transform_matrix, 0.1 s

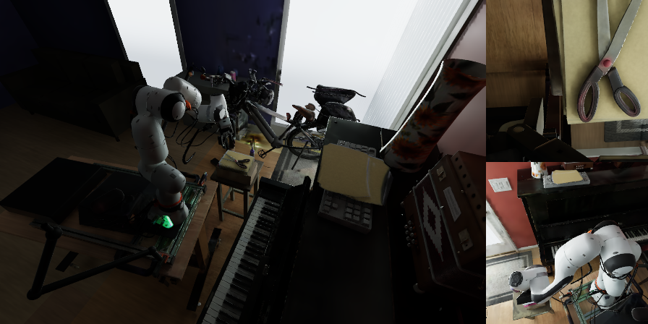R 478 -167 199, -4 -15 -99, 98 -21 -1, 88. Camera -556 -518 1102, 69 17 -70, 23 -97 0
matrix: 0.204 0.978 -0.038 0.478 0.966 -0.207 -0.152 -0.167 -0.156 -0.005 -0.988 0.199; gripper: 0.088

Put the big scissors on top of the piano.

matrix: 0.211 0.974 -0.087 0.483 0.917 -0.228 -0.328 -0.186 -0.339 -0.010 -0.941 0.159; gripper: 0.082
